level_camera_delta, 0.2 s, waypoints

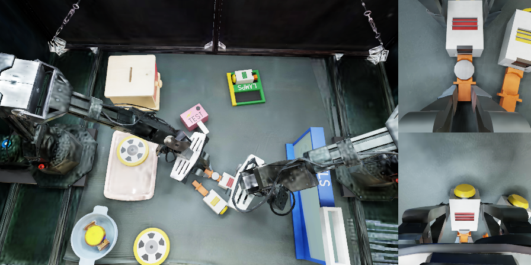R 97 759 126, -16 98 7, -45 -1 -89, 40. L 18 768 167, 45 86 -22, -45 1 -89, 14. Camera 784, -1 93 36, 100 1 0

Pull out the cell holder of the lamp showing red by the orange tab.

R500500500500500500460 L497499501499499501486
